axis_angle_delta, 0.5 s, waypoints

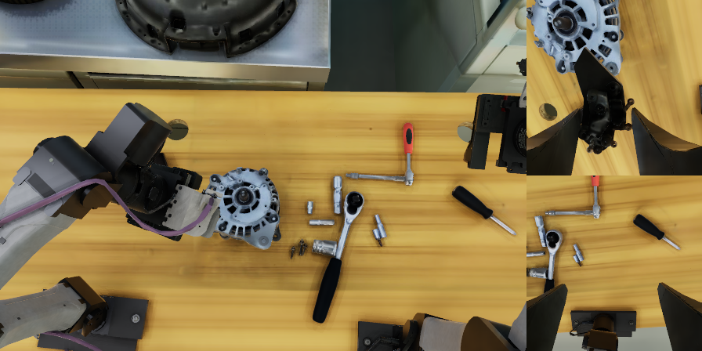R 282 -350 307, 47 0 -88, 1 -100 0, 87. L 179 133 227, 1 -51 -86, -96 24 -15, 48. Camera 1 -24 956, 32 3 -95, 10 -100 0

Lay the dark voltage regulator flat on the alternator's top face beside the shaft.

right position: 0.0 0.0 0.0
left position: 1.0 -8.6 -5.0; rotation: -0.19 0.20 0.96 32.6; gripper: 0.6
